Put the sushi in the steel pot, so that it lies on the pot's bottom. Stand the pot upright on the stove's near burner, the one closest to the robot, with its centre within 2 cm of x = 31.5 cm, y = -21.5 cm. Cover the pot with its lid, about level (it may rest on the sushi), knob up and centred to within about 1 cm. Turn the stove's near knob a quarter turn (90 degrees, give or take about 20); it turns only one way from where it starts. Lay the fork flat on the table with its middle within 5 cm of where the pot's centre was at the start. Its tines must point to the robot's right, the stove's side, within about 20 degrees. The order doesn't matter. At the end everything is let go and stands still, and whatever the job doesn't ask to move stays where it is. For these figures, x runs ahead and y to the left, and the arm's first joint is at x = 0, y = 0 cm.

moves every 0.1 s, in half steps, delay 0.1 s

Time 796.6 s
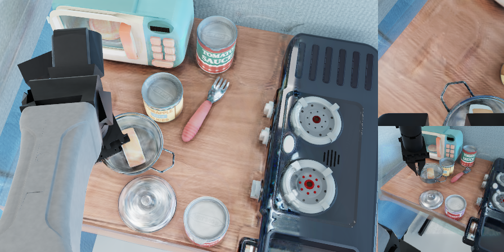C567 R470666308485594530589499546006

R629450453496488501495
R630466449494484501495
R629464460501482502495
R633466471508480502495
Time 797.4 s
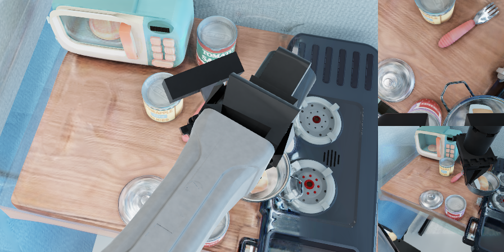C567 R516662293484595525590504543006

R616524496511486497495
R593532508512488495495
R555530520512490495495
R536524529514490495495
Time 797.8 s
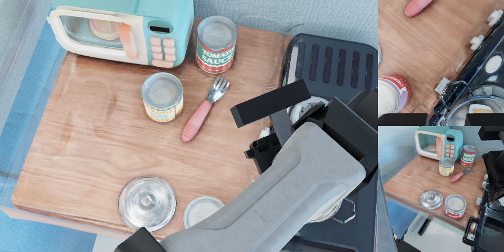C567 R531669289482595523590507544006

R526506529514492493495
R520504526514494495495
R516502520511496498495
R516502520511496498495
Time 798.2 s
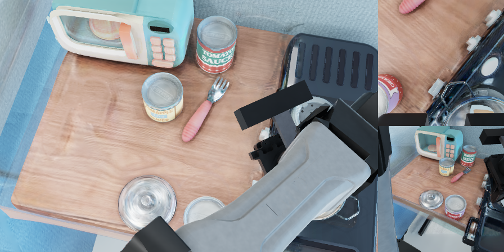C567 R532669290483595525589504545006

R514502520511496498495
R514502520511496498495
R512500517509498498495
R511500515507498498495
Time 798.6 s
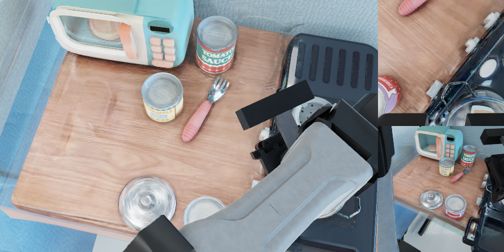C567 R533670292482595527589503546006

R508500510
R505500503
hold
R496500493
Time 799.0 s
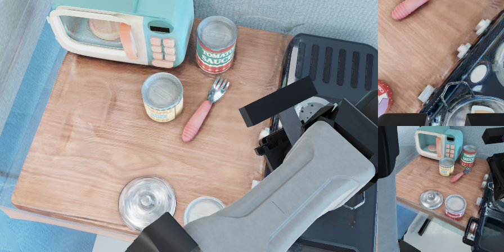C567 R534670294484594530588500547006

R494500492
R494500492
R494500492
R494500492
R494500492
R496500493
R496500493
R496500493498500501521
R496500493498500501521
R496500493498500501519
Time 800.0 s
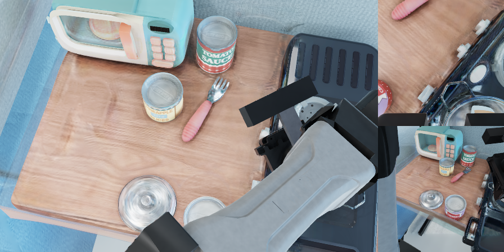C567 R534670293483594529588502547027

hold
R505498503
R505498505
R505498505
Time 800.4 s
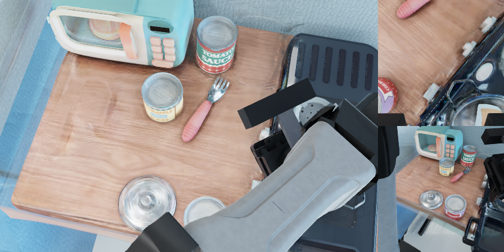C567 R533670292482594528588503547026

R505500505
R499464498498502500500
R492432490495504503500
R484396506493520502500
R478376523492536500500
R446420551487568501500
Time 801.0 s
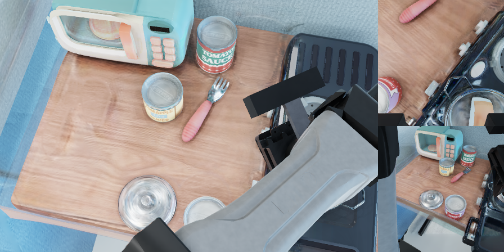C567 R534659294484595528591503541026

R416474574482592506500
R383528591478618513500
R379552608479636511500
R388572611484634508505
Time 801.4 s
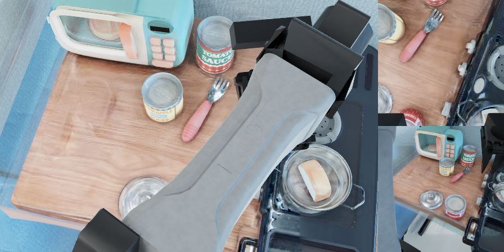C567 R518657308493597524600507501026

R398580607486626505505
R432582574492592500500
R463580542494558499500
R490554516499534498500
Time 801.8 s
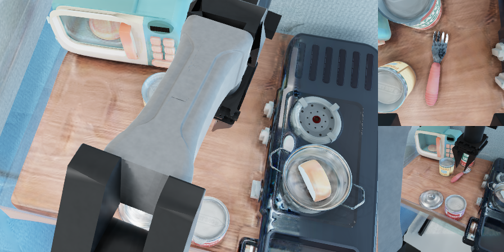C567 R502669320499599517590508458031

R504530509500520498500
R505510512503512497500
R505504514502508499500
R504504509
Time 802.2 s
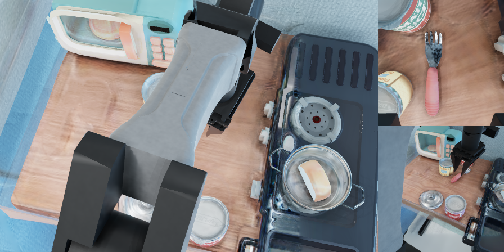C567 R502673320501599516587507451031

R502504507
R502502507
R502498507
R502496507
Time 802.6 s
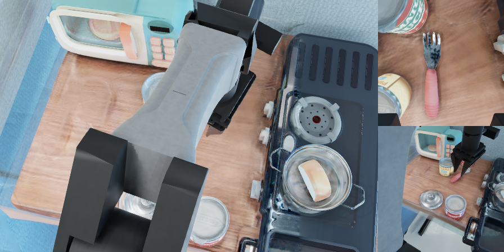C567 R502674321502599516586507449031

R503496505
R501496504
hold
hold
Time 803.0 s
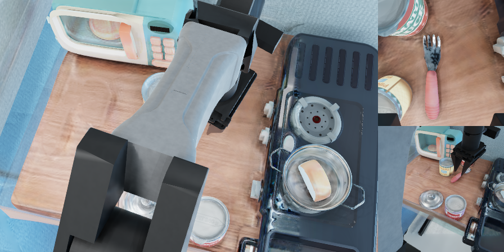C567 R503673321502599516586507449031

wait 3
R502506517515500491500
R506512536529500482500
R501520539541500477500
R496516540545500476500
R493510544547500476500
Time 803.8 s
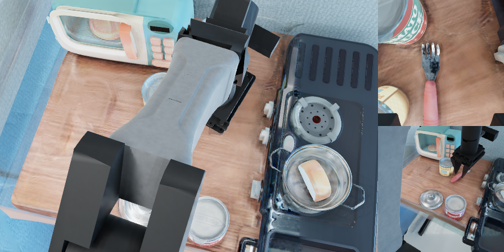C567 R503679323509596526586506450031

R497508547547500476500
R499512537538502480500
R498516526528500486500
R500512518518500492500
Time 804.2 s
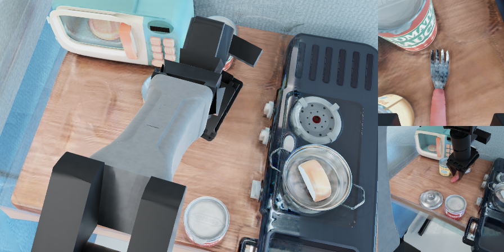C567 R501684326517590540587506451031

R498512510512500495500
R497506503507500498500
R495506497
R491504494
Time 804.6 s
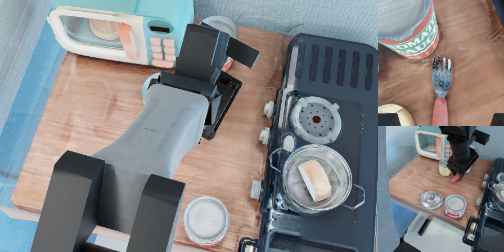C567 R502685329519587545587506451031

R492506490
R490506489
R492504490
R495498495
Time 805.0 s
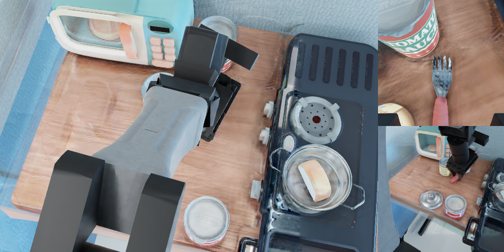C567 R502686328519588544587506451031

R497498497
R497498497
R497498497
R497498497
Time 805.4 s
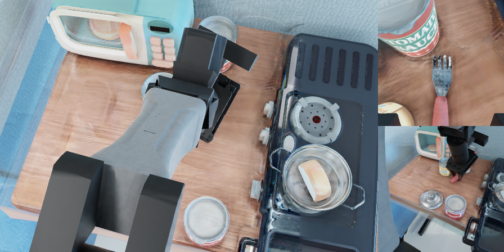C567 R502686328519587545587506451031

R497498497
hold
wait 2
R500498498500500500477
R500498500500500500477
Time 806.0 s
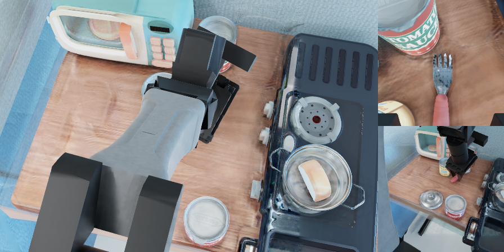C567 R501686327519588544587506451020

R502498500500500500489
R502498500500500498490
R502498500500500498490
R501498502500500500490
R496458484502500499490
R492416467
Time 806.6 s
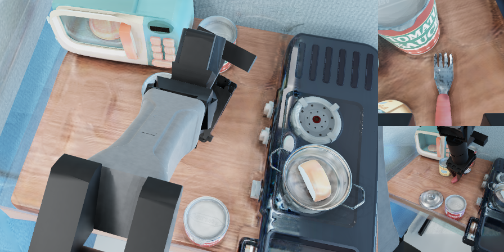C567 R501686327519588544587506451018

R485374445502506500490
R480356431500512502490
R464408436488536505490
R451460447477558509490
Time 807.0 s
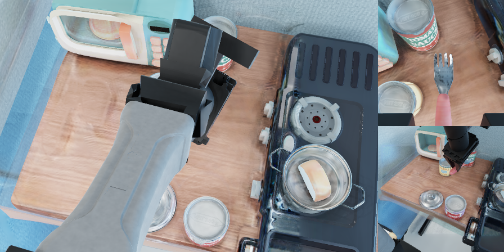C567 R498664319521585547584508447018

R429522460472588512490
R418554464471610509490
R414566471477624501490
R415564475483632492490
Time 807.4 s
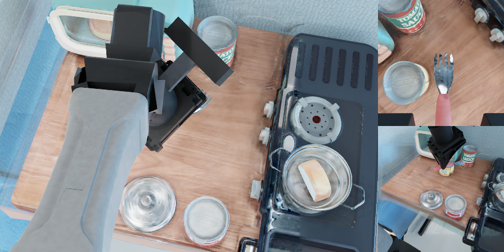C567 R482668314530592524557503418018

R421556487495628480490
R427554496502622474490
R446558511506596475490
R466562521509574480490
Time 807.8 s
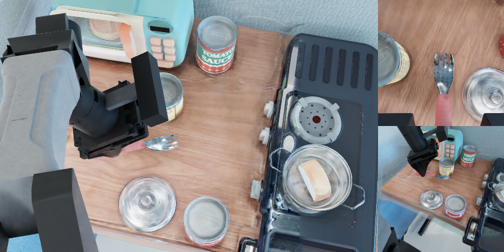C567 R465677312544590499509495401018

R492554525508548485490
R506546526507530489490
R506528524506516491490
R505516522506508493490
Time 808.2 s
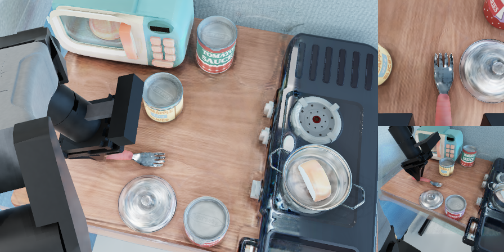C567 R464684313548587492490496401018

R503510521505504495490
R503510521505502497490
R503510519
R503510519
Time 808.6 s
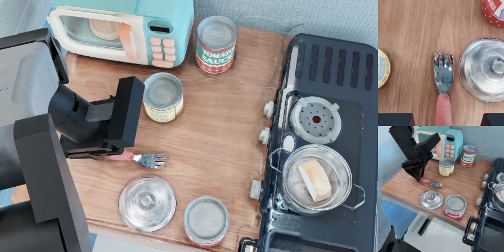C567 R464684314549587492488497401018

R502508515
R502506511
R501502506
R501502502
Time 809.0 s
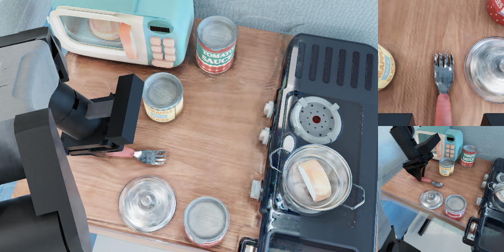C567 R464685315550587493488498401018

hold
hold
hold
hold
R500500498498500500525
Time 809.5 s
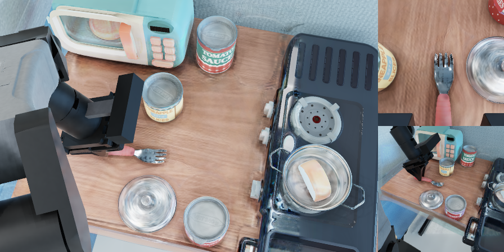C567 R464685316550587493488499401018

R500500498498500500525
R500500498500500500522
hold
hold
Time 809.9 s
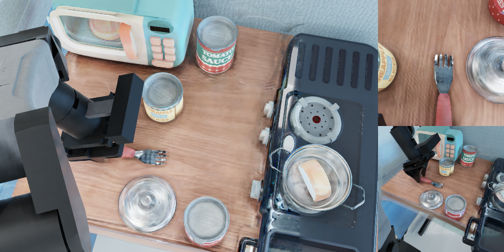C567 R464686316550586493488499401043

hold
hold
R501452494500498500500
R503402488500496502500
R506364485504490507500
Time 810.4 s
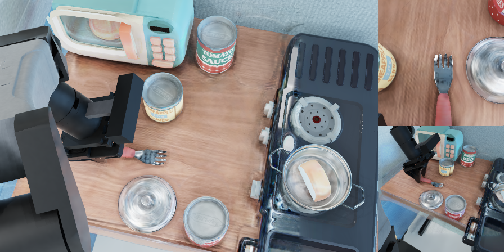C567 R464683315550586492488497401043

R508342483509486513500
R535394434511482521492
R554456390507482529492
R558522364491486527500
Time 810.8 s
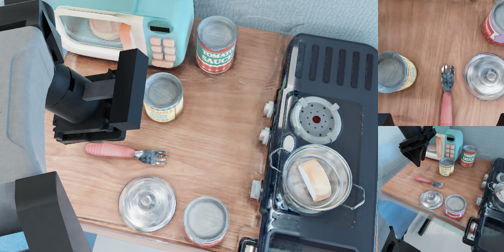C567 R470664309544590503492507401032

R546552379482490522500
R513542446489490518500
R494526484497490514500
R486504507503490511500
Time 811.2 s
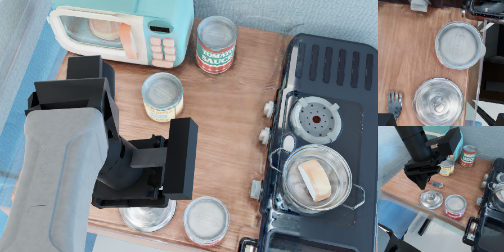C567 R477670293537593494493496400034

R488498507506492508500
R489498502502494507500
R492498500502496507500
R492500498
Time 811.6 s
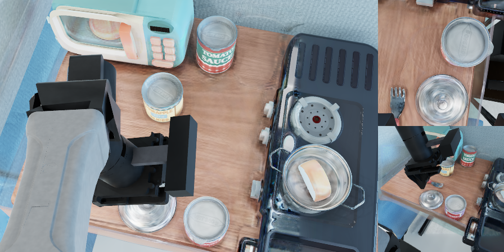C567 R476670294535593497496498400034

R495500497
R499500496
R501500496
hold
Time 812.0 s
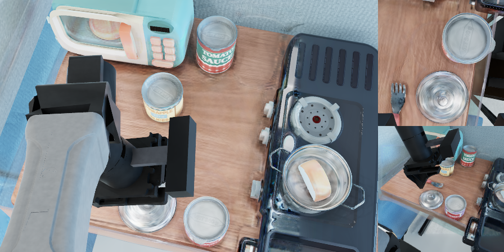C567 R476670294534594498497499400034

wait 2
R514516503500500498500
R527532509504498499500
R537550509
R536558511
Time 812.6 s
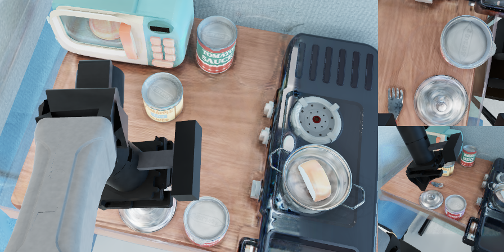C567 R479674293533594497495498400034

R524556512502498499500
R512552509
R504538509
R504522509
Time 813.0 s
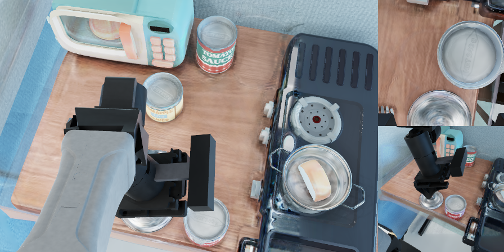C567 R482681292533594497496499400034

R503510511
R504508509
R503508505
R501508502
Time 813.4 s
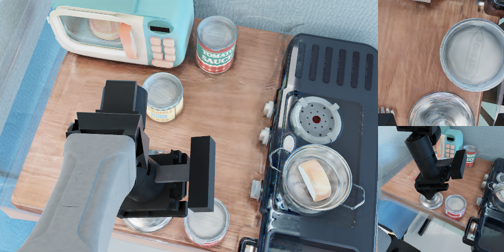C567 R482682293533594499496500400034

R501506502
R501504502
hold
R501498502
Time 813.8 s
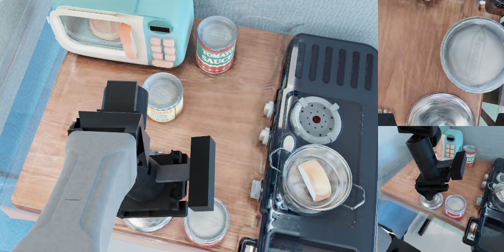C567 R482683293533594498496499400034

R501498502
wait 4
R500498502498500500466
R500498502498500500466
R500498502498500500479
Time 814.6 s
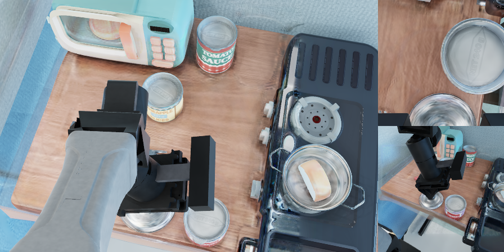C567 R482683294534594498496499400014

R500498500500500500487
R500498498500500500487
R500498498500500500487
R498462489498500500490
R498426481
R500380482496500501490
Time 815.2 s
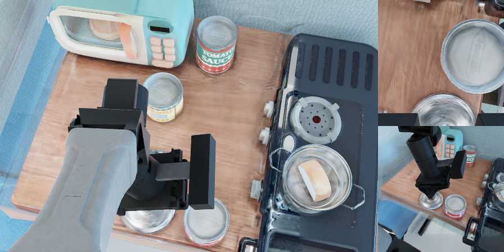C567 R482680293534594496496497400014

R500350482496498501490
R523356491494496501490
R543376492492492500490
R594424496490492500490
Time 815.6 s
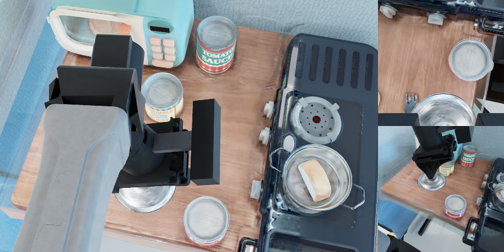C567 R485656298534594501497503400014

R629464503490492500490
R652498508489490502490
R658508518491488502490
R655504532500486502490
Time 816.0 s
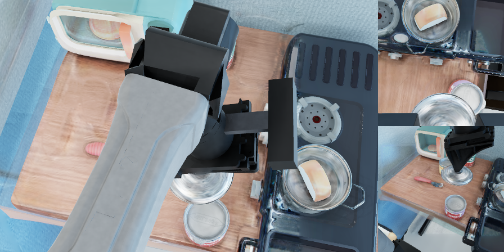C567 R509652297534594494493496400014

R653500541503486503490
R622498538506488501490
R595500532506492501490
R545502519505492503490
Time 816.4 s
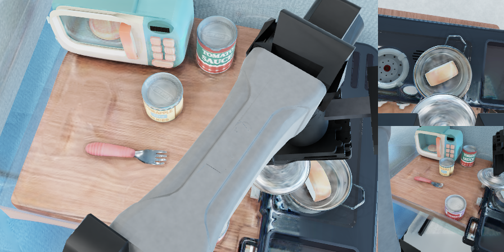C567 R532652302535594494493497400014

R515502514505492505490
R498502510503494505490
R498502510503496503490
R498502510
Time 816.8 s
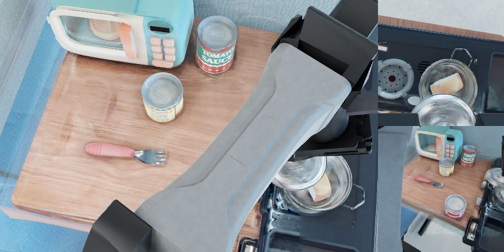C567 R534652303535594496495497400014

R498502508
R498502508
R499502506
R501500506
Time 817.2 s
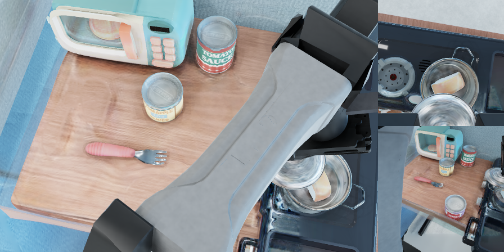C567 R534652303533594496496498400014

R501500504
hold
hold
hold
